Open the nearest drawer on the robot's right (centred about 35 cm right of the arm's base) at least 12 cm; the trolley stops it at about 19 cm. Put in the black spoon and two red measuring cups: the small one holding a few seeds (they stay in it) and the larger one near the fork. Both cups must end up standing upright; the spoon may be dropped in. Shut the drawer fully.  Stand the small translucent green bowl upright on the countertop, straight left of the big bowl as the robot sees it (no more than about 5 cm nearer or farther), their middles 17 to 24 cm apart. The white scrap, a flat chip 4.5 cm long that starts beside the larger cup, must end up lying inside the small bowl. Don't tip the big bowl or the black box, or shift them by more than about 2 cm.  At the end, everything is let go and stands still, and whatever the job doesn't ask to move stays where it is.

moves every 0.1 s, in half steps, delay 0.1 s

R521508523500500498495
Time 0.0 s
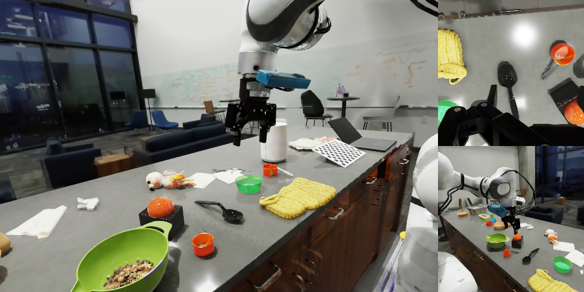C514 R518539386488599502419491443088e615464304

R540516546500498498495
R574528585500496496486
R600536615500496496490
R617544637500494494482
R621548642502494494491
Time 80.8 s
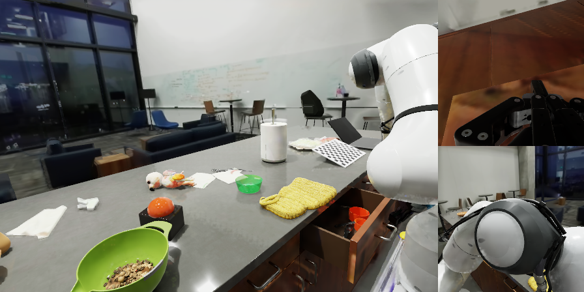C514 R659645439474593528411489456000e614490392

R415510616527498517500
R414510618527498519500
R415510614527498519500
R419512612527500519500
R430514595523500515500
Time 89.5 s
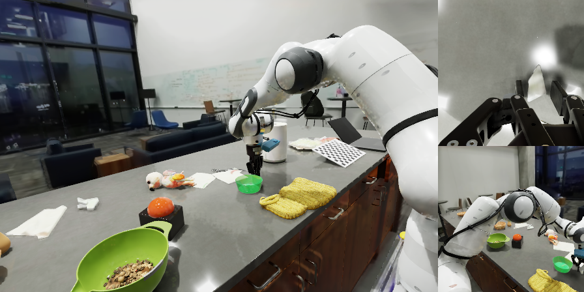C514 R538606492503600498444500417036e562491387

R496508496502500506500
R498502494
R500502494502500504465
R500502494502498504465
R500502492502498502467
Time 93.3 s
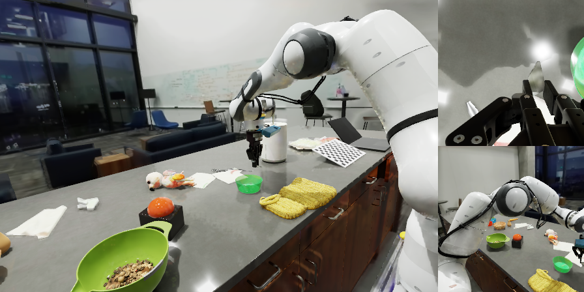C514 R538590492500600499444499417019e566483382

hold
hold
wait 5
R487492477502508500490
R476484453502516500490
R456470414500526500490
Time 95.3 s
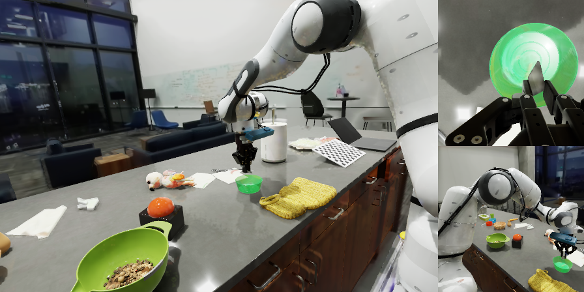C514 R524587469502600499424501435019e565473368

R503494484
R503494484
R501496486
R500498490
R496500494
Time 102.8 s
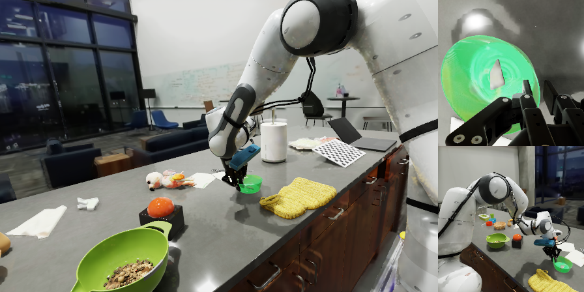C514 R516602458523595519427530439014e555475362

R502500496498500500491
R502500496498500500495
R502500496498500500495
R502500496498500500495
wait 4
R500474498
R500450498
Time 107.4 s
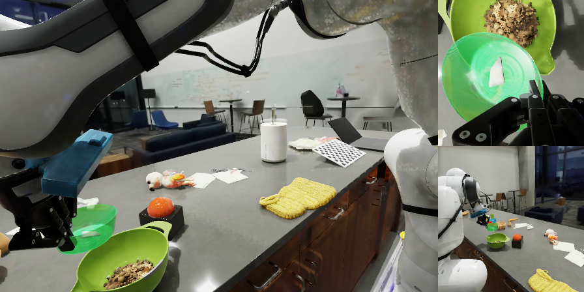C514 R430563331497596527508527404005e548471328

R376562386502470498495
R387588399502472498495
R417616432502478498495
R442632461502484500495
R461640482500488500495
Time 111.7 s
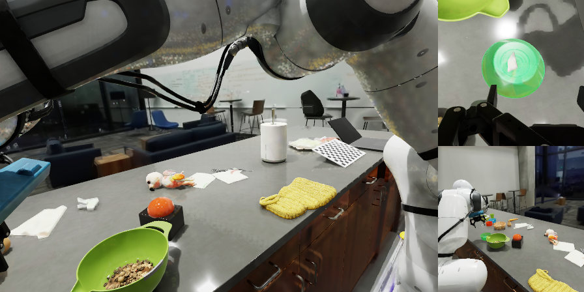C514 R412568310494599512524513404088e533484326

R529478487494494492500
R525484487494494492500
R524480491496494494500
R522478491496496494500
R518478495496496494500
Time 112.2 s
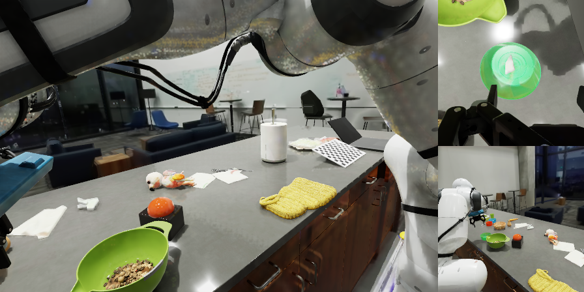C514 R414567310495599511525511404088e534483326

R514482497
R506490500
hold
R500504500
R498506500
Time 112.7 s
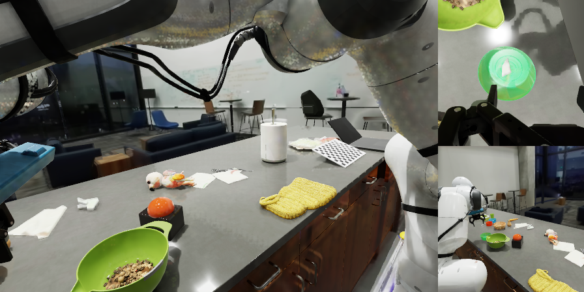C514 R416564309497600509527509404088e535482327

R498504498
R496504498
R496502498
R496502500
R496502500
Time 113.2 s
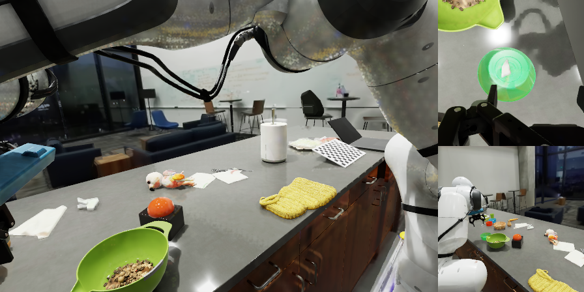C514 R417564309498600509527509404088e535482327

R496502500
R496502500
R496502500
R496502500
R496502500
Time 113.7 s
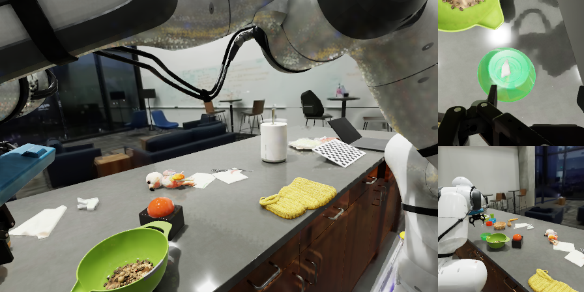C514 R417564309498600509527509404088e535482327

R496500500
R496500500
R496498500
R496498500
R496498500
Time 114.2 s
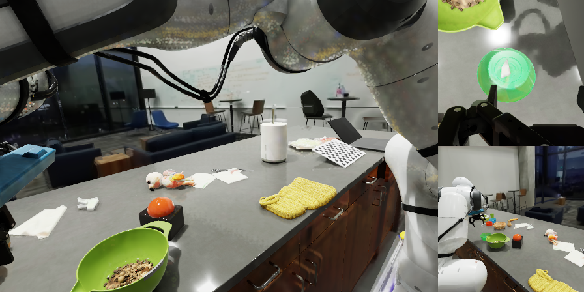C514 R417565309498600509527509404088e535482327

R496498500
R496500500
done
